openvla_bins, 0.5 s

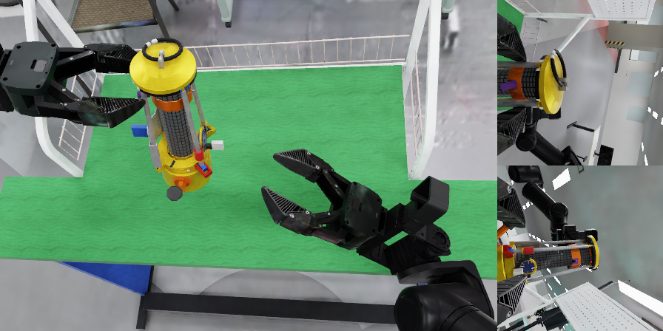R 26 10 672, -88 -46 -14, 28 -73 62, 60. L -126 -101 613, 100 6 4, -3 84 -55, 57. Camera 874, -16 -39 -91

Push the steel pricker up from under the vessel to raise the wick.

140 133 131 125 162 112 164 134 155 166 145 141 120 45
